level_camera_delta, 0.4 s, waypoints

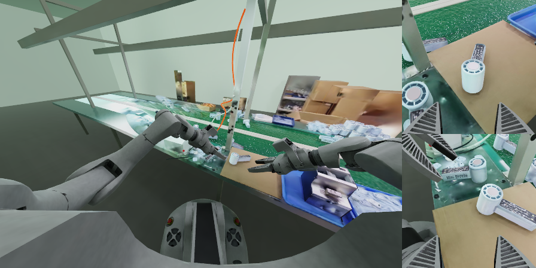R 284 441 428, -48 70 52, 74 0 68, 74. L 118 442 527, 64 70 30, 43 0 -90, 75. Base. Camera 557, 0 50 87, 100 -1 0

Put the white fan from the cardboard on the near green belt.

R500500500500500500499 L500500500500500500499 B520497518
